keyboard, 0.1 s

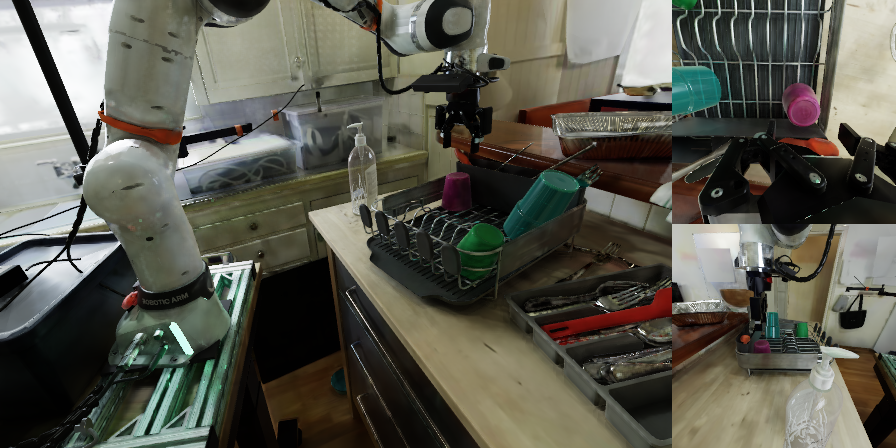R 279 224 809, 0 100 0, -50 0 86, 77. Camera 426, -5 44 90, 99 10 0

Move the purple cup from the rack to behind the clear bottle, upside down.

> f11 w2
